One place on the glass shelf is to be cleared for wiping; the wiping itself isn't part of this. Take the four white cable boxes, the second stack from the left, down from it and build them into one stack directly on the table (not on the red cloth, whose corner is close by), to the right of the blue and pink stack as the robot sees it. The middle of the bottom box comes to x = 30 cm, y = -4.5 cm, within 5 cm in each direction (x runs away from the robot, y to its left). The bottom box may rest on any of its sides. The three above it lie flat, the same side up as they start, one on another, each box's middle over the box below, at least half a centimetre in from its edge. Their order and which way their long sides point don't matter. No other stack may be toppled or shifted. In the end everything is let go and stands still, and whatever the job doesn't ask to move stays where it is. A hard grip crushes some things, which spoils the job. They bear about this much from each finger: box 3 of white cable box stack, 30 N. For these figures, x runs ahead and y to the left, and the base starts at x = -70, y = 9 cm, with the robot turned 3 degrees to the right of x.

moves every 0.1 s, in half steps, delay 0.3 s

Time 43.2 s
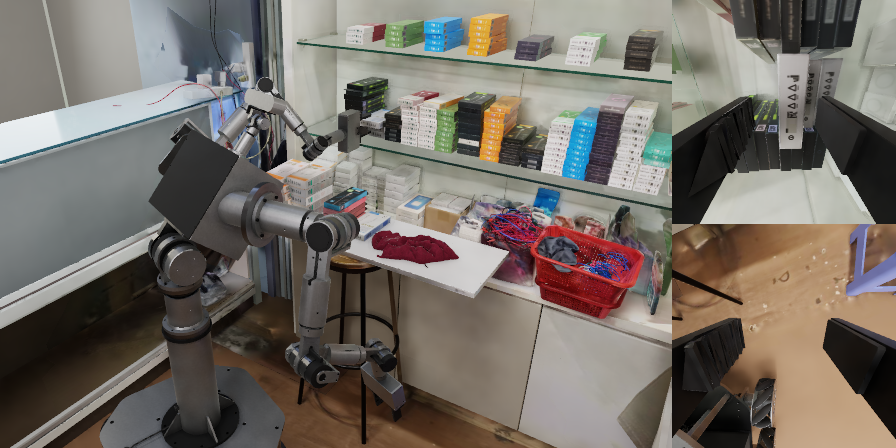C526 R543824571519597517561502421072e479723514 L532648769557500582500600500055e438606735 E500524

L504500508
L504500508
L504500508
L504500505
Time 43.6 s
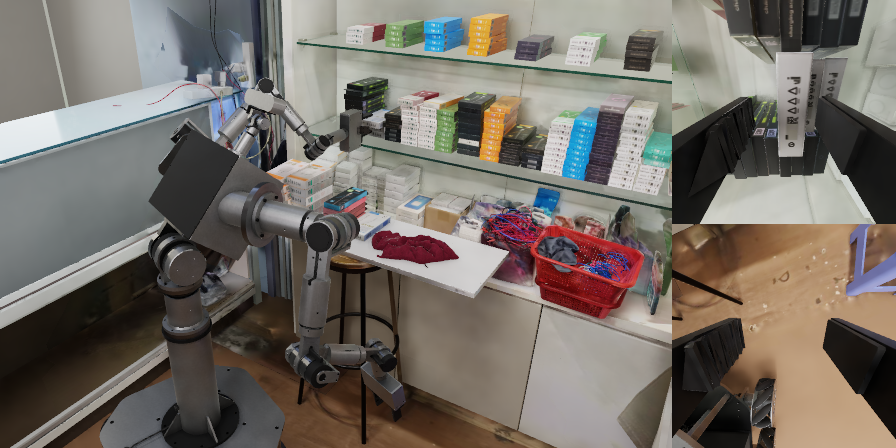C526 R543824571519597517561502421072e479723514 L533648771557500582500600500055e438607735 E500524

L504500505
L504500505
L502500504
L502500504
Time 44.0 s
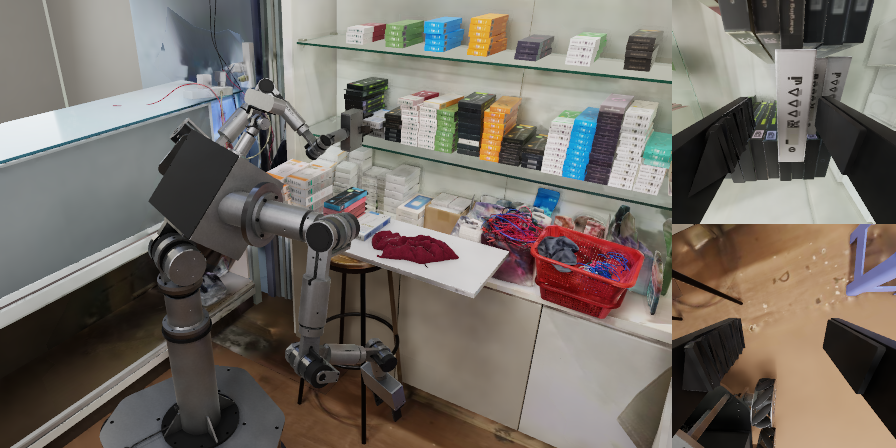C526 R543824571519597517561502421072e479723514 L534648773557500582500600500055e439607735 E500524

L502500504
L502500504
L502498504
L502498504
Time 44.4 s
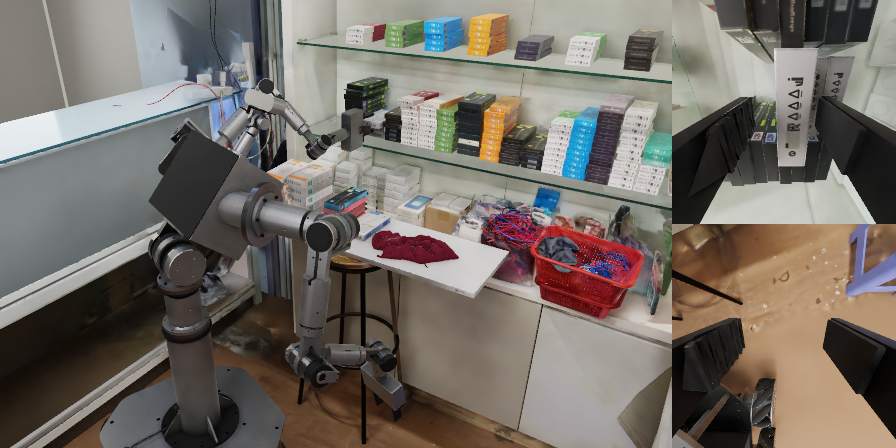C526 R543824571519597517561502421072e479723514 L535648774557500582500600500055e439608736 E500524

L502500504
hold
L503500502501500498495
L503500502501500498495
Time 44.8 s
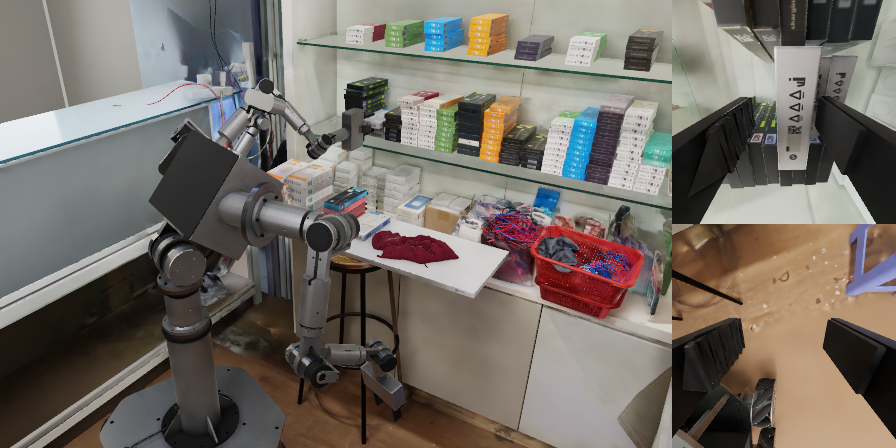C526 R543824571519597517561502421072e479723514 L535648774557500582500600500055e439608736 E500524

L502500504500500500493
L502500504500500500493
L500500500500500500493
L500500500500500500493
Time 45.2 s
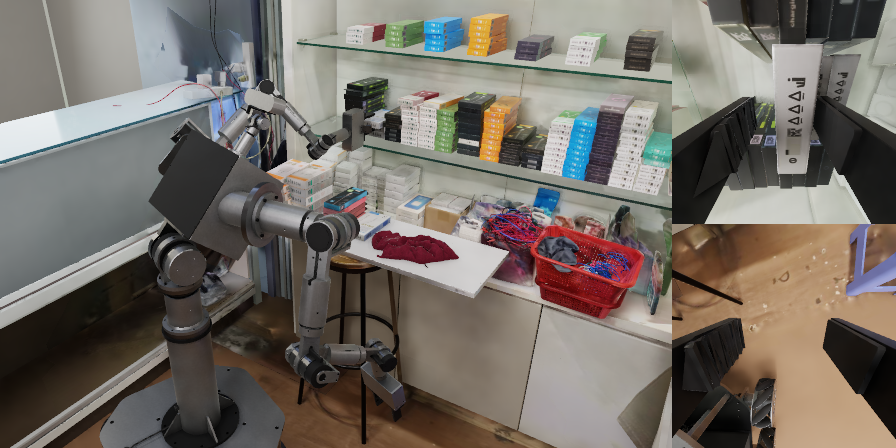C526 R543824571519597517561502421072e479723514 L536648775557499582500600501049e439608736 E500524

L500500500500500500493
L500500500500500500493
L500500500500500500493
L500500500500500500493
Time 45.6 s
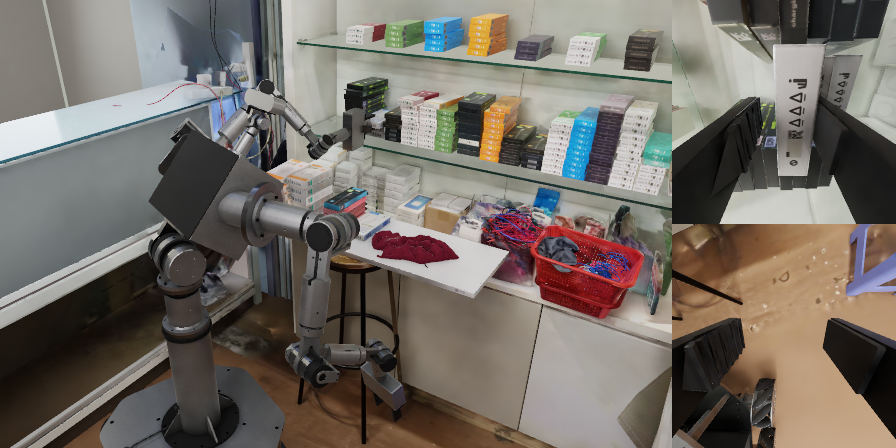C526 R543824571519597517561502421072e479723514 L536648775557499582500600501039e439609736 E500524

L500500500500500500493
L500500500500500500493
L500500500500500500493
L500500500500500500493
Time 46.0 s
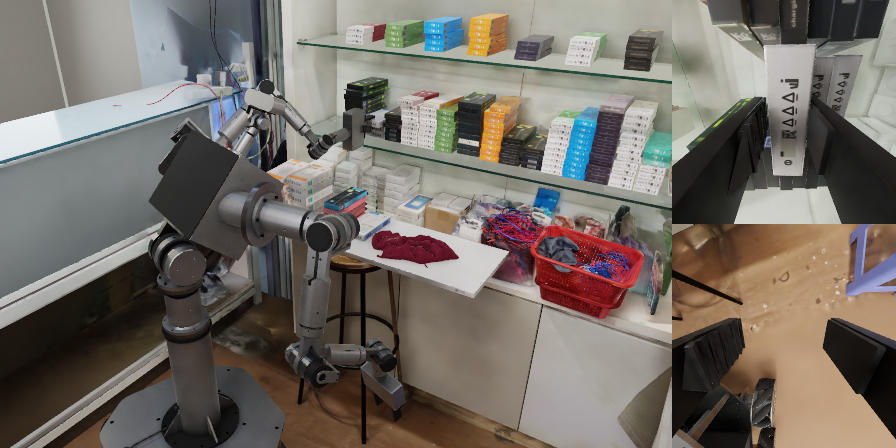C526 R543824571519597517561502421072e479723514 L536648775557499582500600501030e439609736 E500524

L500500500500500500493
L500500500500500500493
L500500500500500500495
L497500490500498500495
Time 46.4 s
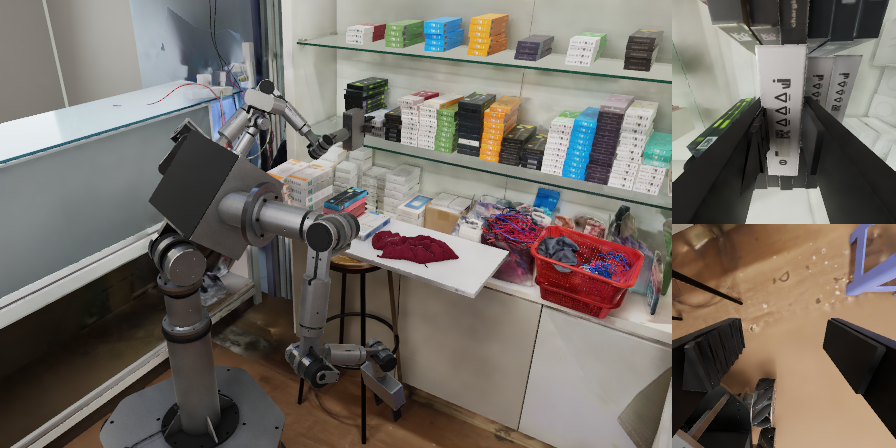C526 R543824571519597517561502421072e479723514 L536648775557499582500600501023e439609736 E500524

L494498478500496500506
L490498473
L488500476
L487502478
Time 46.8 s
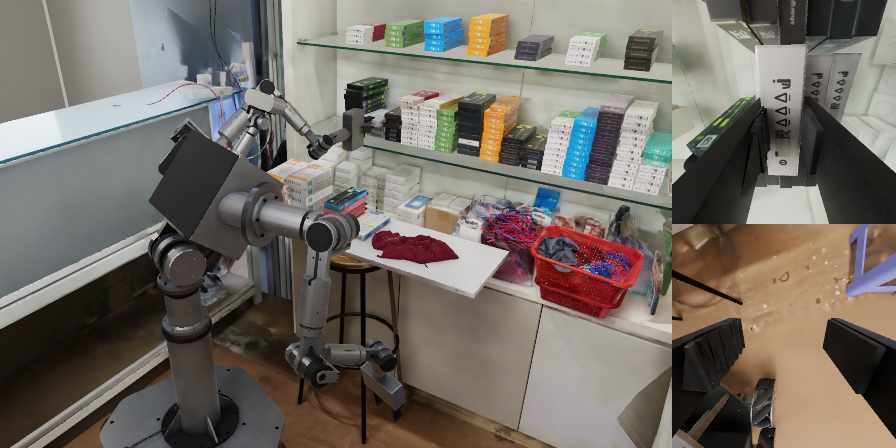C526 R543824571519597517562502421072e479723514 L535648775556499583500600501022e439608735 E500524

L485500476
L485500476
L485500476
L486500475
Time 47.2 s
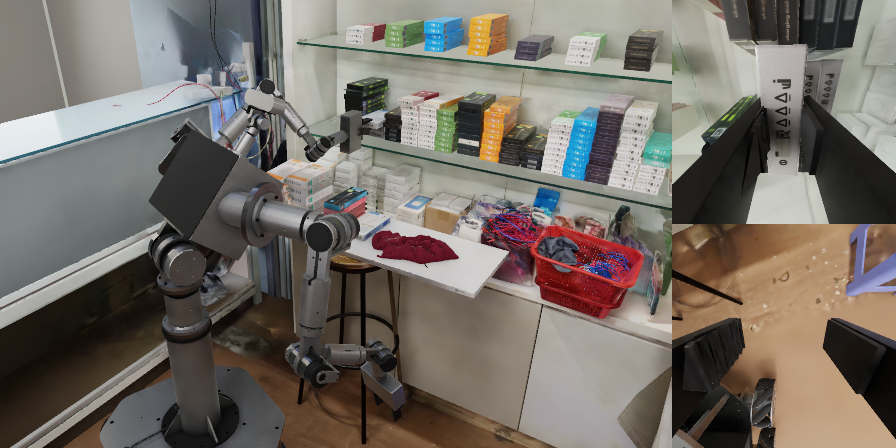C526 R543824571519597517561502421072e479723514 L532649769556499583500600501022e440607733 E500524

L490500483
L492500484
L487500480
L485500476e499502504
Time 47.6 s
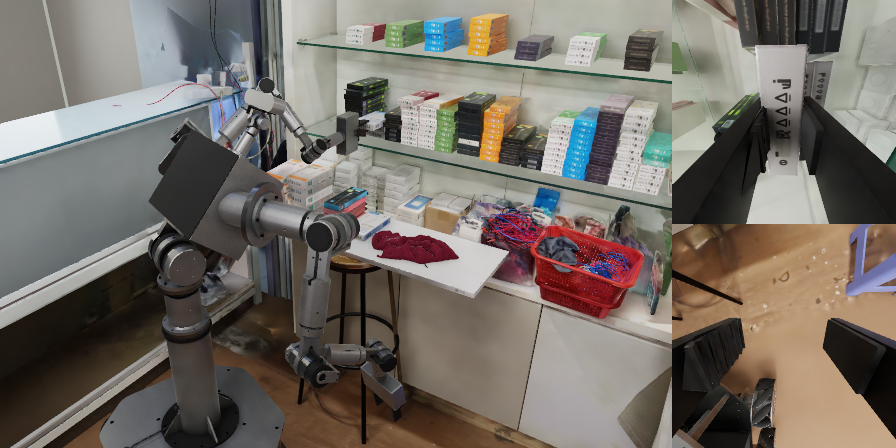C526 R543824571519597517561502421072e479723514 L529649764556499583500600501022e440606732 E500524

L485500476e499504504
L486500475
L486500475
L486500475
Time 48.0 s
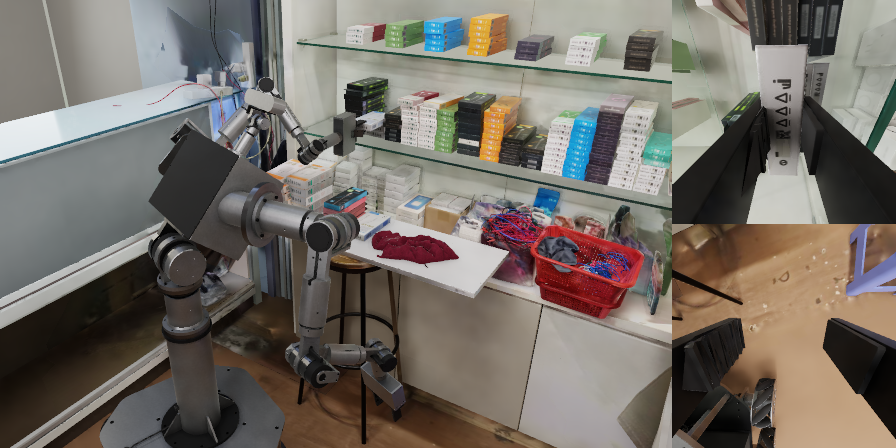C526 R543824571519597517561502421072e479723514 L526648760556499583501600501022e440605731 E500524

L490500483
L491500486e501508506
L487500480e502508507
L486502475
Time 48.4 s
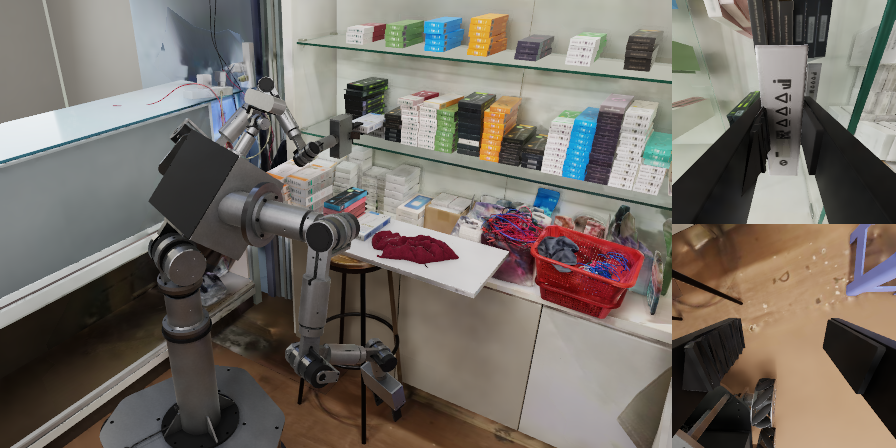C526 R543824571519597517561502421072e479723514 L523649755556499583500600501022e440605730 E500524

L485502476
L485500476
L485500476
L486500475e505510504
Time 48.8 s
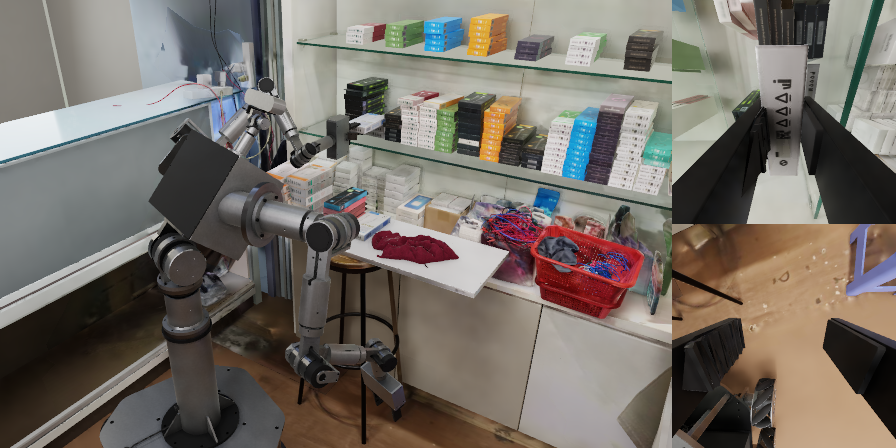C526 R543824571519597517561502421072e479723514 L520648751556499583500600501022e440606730 E500524

L492500484e503514510
L492504484
L486500479
L485500476
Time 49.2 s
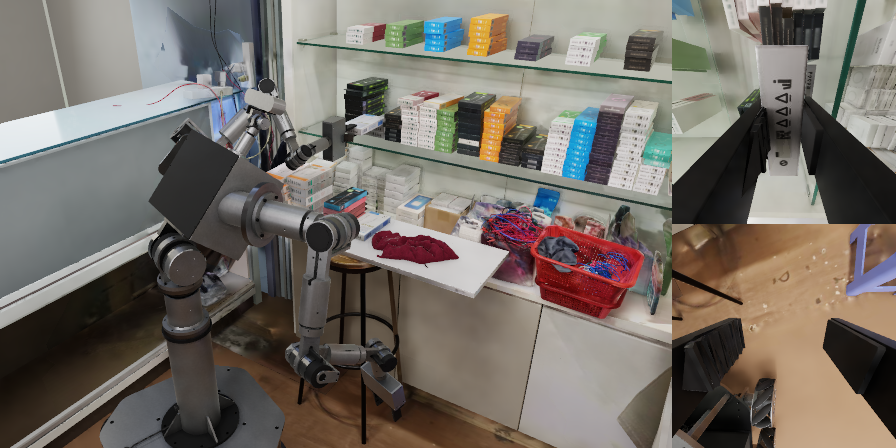C526 R543824571519597517561502421072e479723514 L517648746556499583501600501022e441606729 E500524

L486500475
L486500475e508516503
L485500476e508520506
L487504478
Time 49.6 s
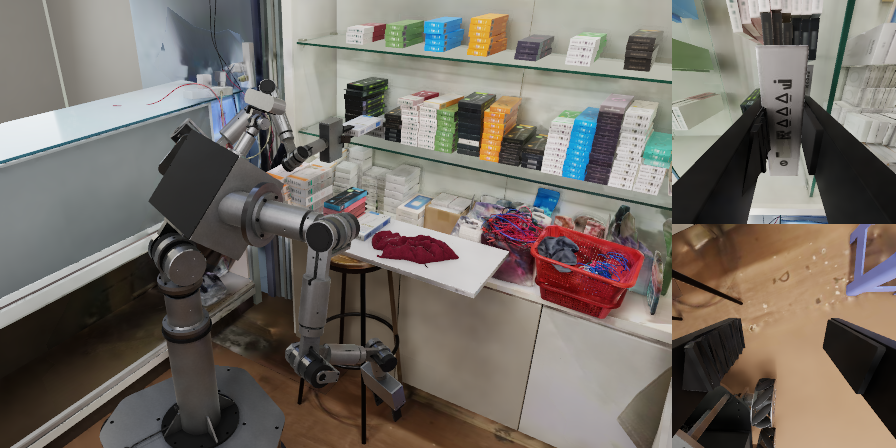C526 R543824571519597517561502421072e479723514 L514648742556499583500600501022e442607728 E500524

L492502484
L493500482
L491500476e510516497
L490500473e511520498
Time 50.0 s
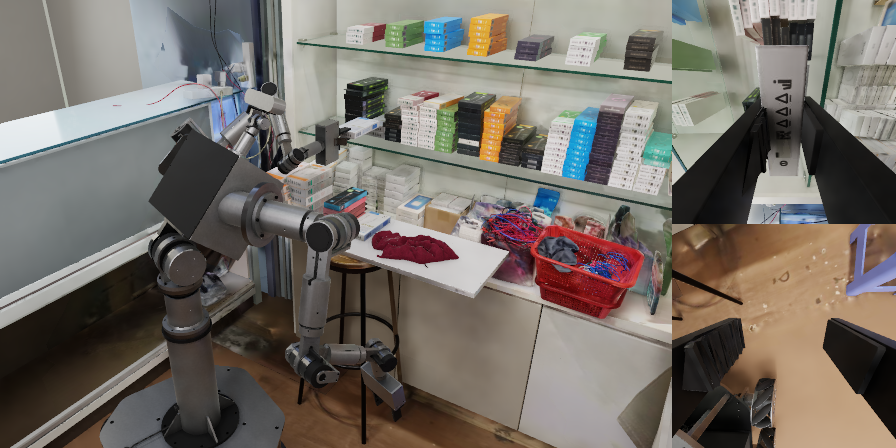C526 R543824571519597517561502421072e479723514 L511648738555499583500600501022e444610727 E500524

L490504473
L490502473
L495500484
L495500484
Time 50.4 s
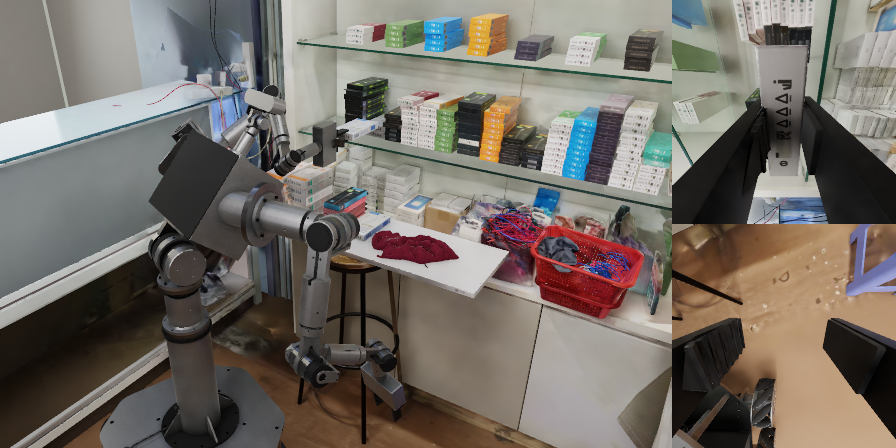C526 R543824571519597517561502421072e479723514 L509648732556499583500600501022e446612726 E500524

L491500476e511520496
L492500474e512524497
L492502477
L493500480
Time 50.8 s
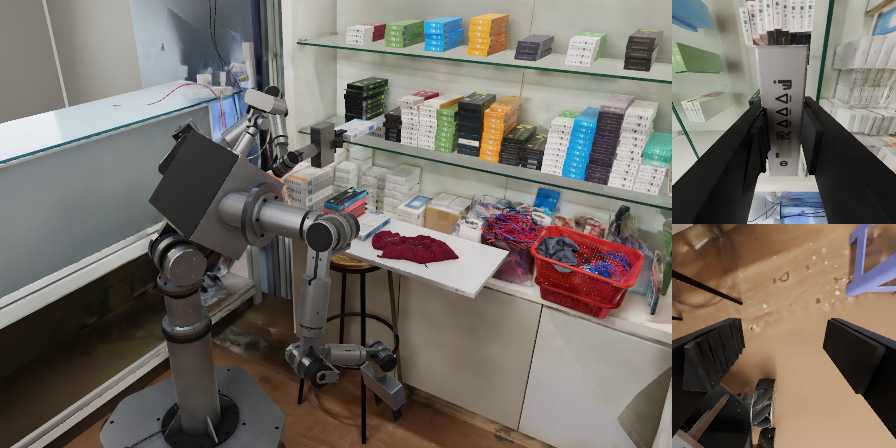C526 R543824571519597517561502421072e479723514 L507648728555499583500600501022e447612723 E500524

L493500482
L497500488e506518502
L498494486e507518500
L497490480
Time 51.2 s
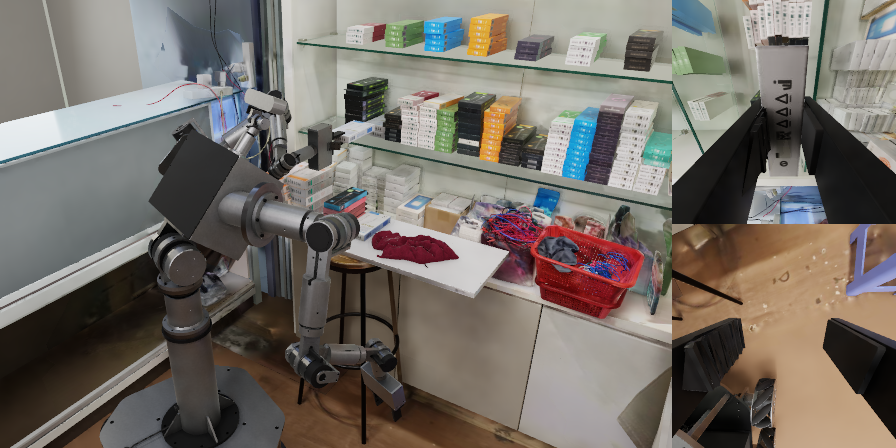C526 R543824571519597517561502421072e479723514 L505648723556499583500600501022e449615721 E500524

L497484478
L498484476
L498486476
L497488480e506512495
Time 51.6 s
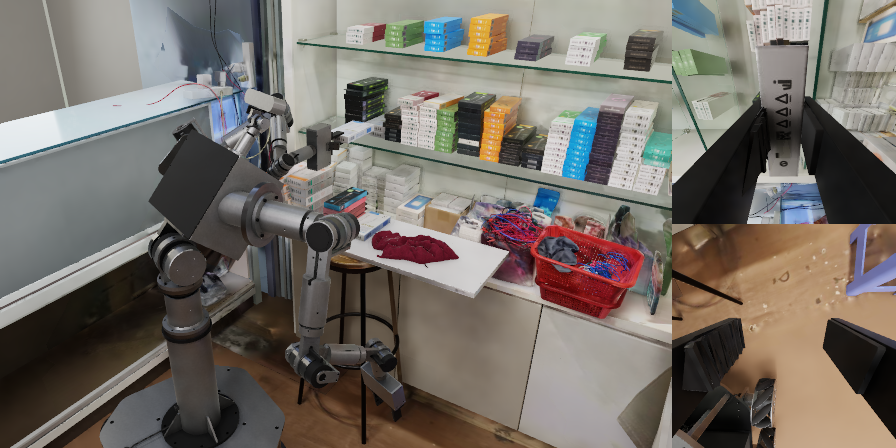C526 R543824571519597517562502421072e479723514 L505646720556500583500600500022e450617720 E500524

L499494492e506514502
hold
hold
hold
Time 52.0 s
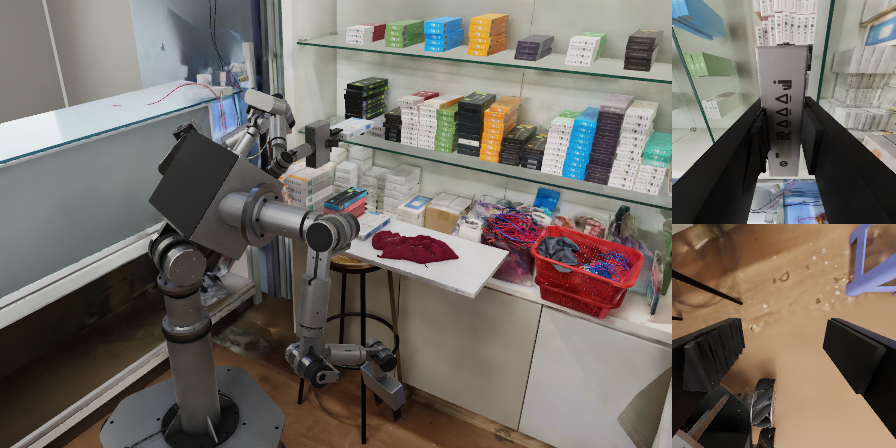C526 R543824571519597517562502421072e479723514 L504643716556499583500600501022e451617717 E500524

hold
L506510495e503504492
L520538483499498504500e515516474
L536572469500498510500e525532449
L546602455500498510500e531548428
L547620443498496509500e531562408
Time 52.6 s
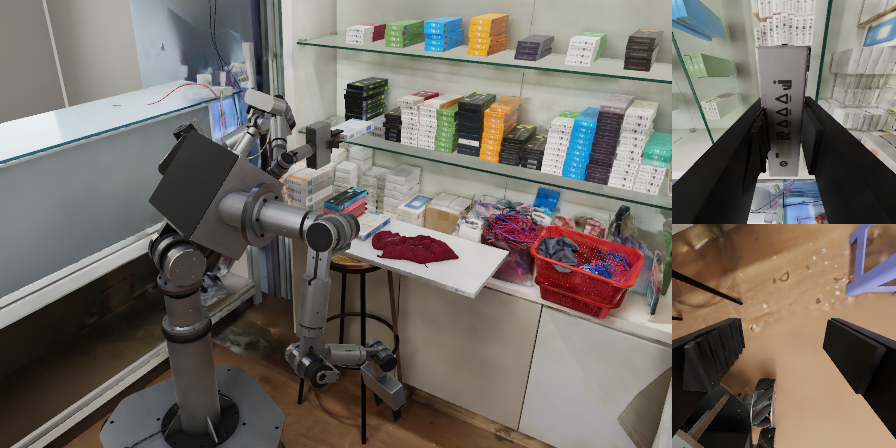C526 R543824571519597517562502421072e479723514 L505645715555500583500600501022e452619715 E500524

L545630433500498507500e525572399
L539630427498502503500e515578394
L532620424496504499500e502576397
L525604424495504496500e493570405
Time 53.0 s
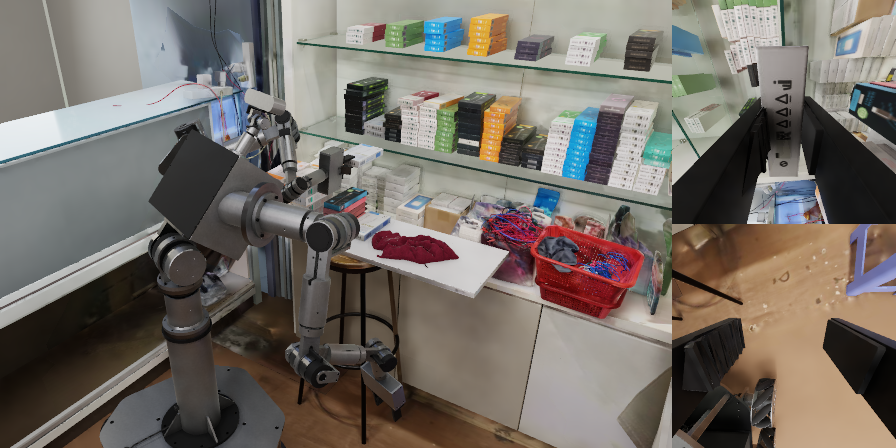C526 R543824571519597517562502421072e479723514 L515668704553504584493600499022e457629699 E500524

L517584428495506496500e487560418
L510560443495506496500e485542439
L504534465495504496500e489524464
L501510486e497510488
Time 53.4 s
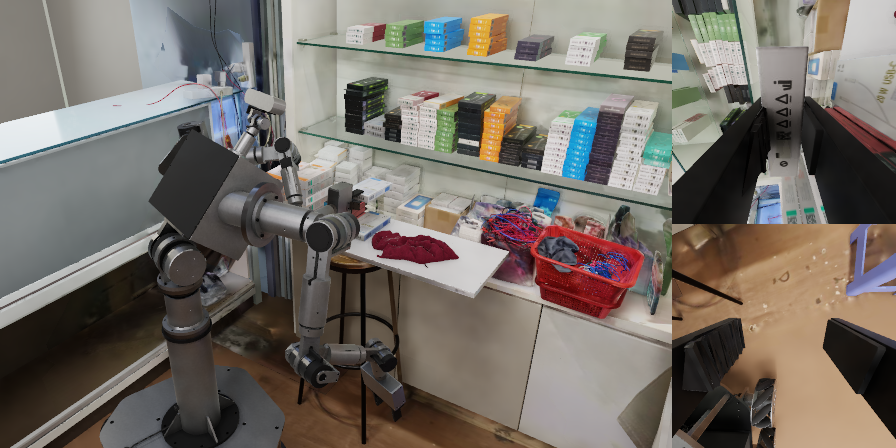C526 R543824571519597517562502421072e479723514 L522692688556507583493600496022e458644679 E500524

hold
hold
hold
hold
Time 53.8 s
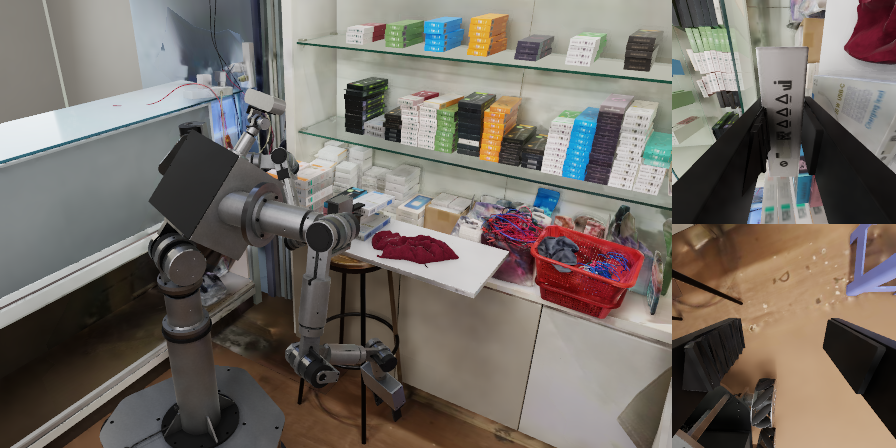C526 R543824571519597517562502421072e479723514 L523699682558509581495600493022e457649672 E500524

L500524513495500504500e502498504
L496572539487500510500e505490516
L488574546486500512500e507486518
L491530526494498505500e504490511
L498502506
hold
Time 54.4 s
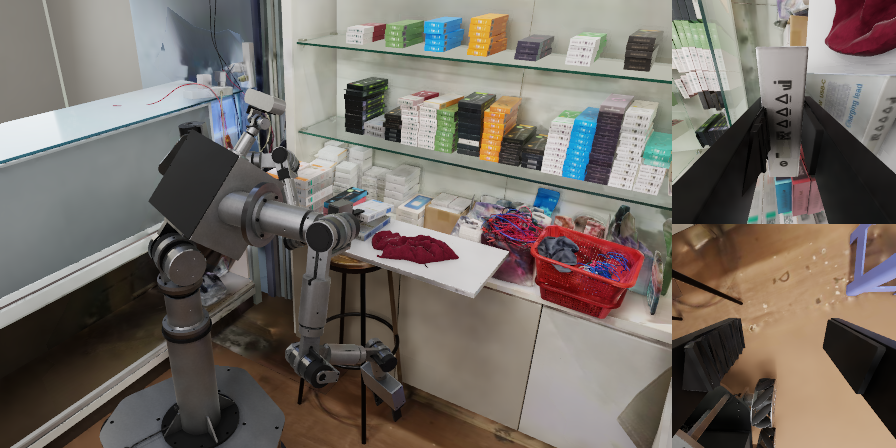C526 R543824571519597517562502421072e479723514 L522709686557517580490599486022e457649673 E500524

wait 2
L500506500
L500510500
L500508500490500507533e509506539
L499506502480500513533e513492562
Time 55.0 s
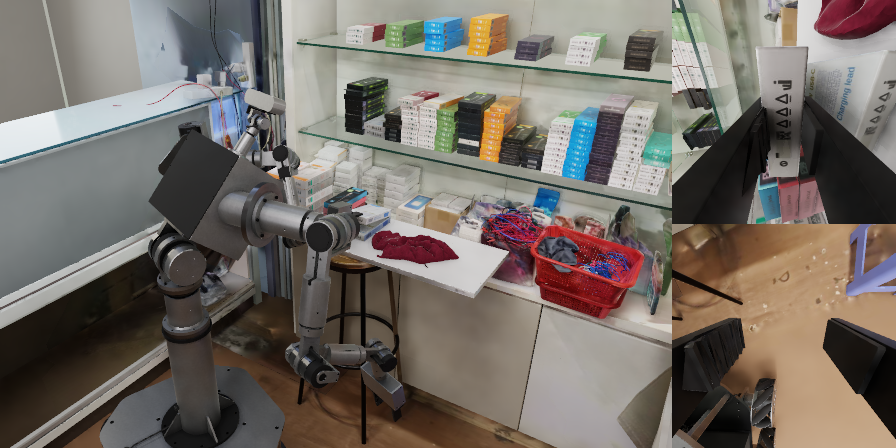C526 R543824571519597517562502421072e479723514 L521711688556519580489598485022e458648675 E500524

L498508503476500515509
L498504503478500516500
L499502504478500516500
L500502503476500515500e504486555
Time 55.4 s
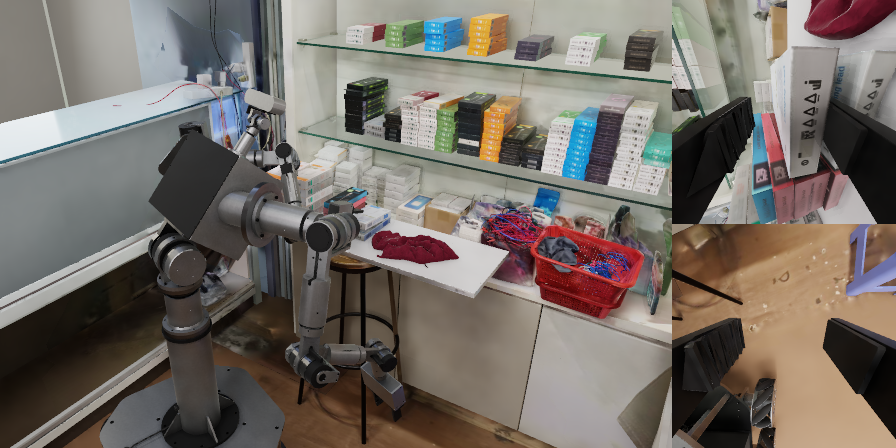C526 R543824571519597517561502421072e479723514 L521713688555530578483595476055e459647682 E500524

L493500492488500506500e501504528
L486502482
L484502478
L485500476
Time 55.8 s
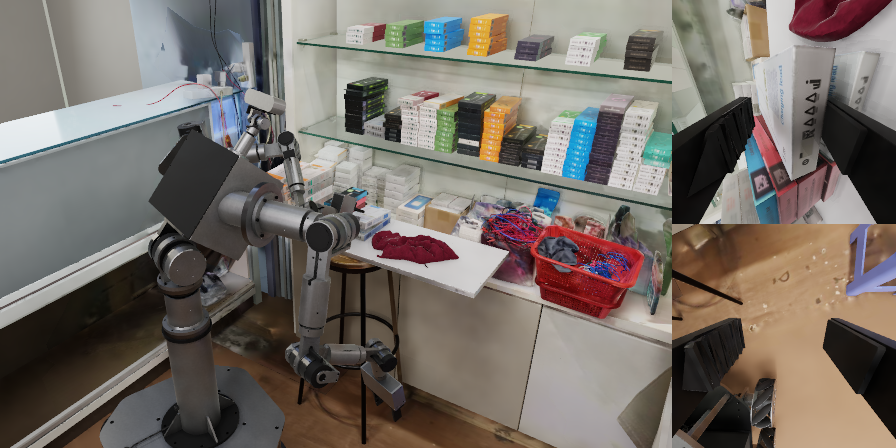C526 R543824571519597517562502421072e479723514 L521713689551547572473588462055e460642691 E500524

L485500476
L491500486e501518498
L491492488e500514503
L489488484
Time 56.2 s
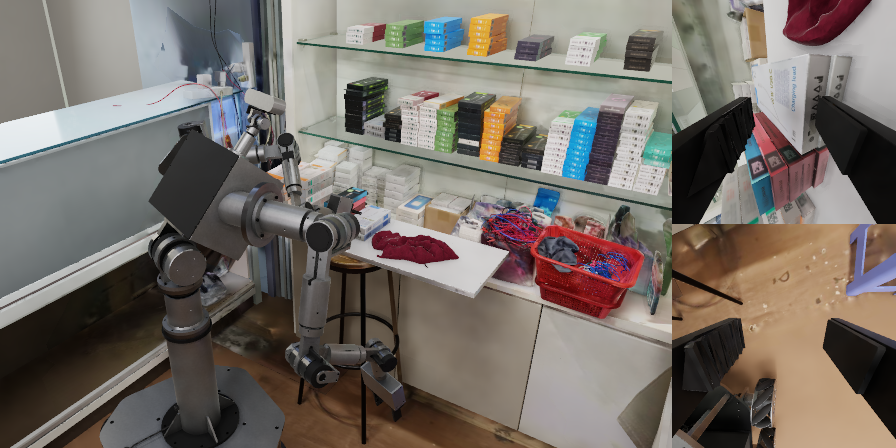C526 R543824571519597517562502421072e479723514 L518713684551547572473588461055e460643689 E500524

L490482483
L492478487503500500500
L496474492
L496474495502500497500e499504502
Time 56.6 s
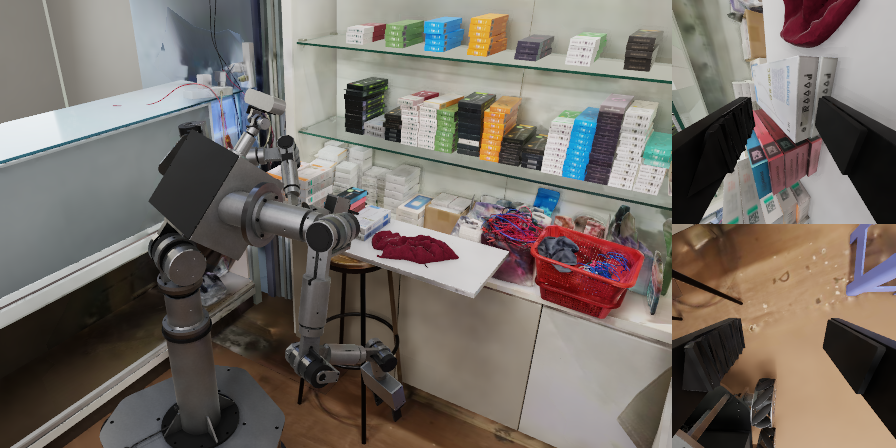C526 R543824571519597517562502421072e479723514 L515711681551548572473588461055e460645689 E500524

L498472496504500495500e500508500
L496476495504500498500
L496474495504500498500
L498476496504500498500
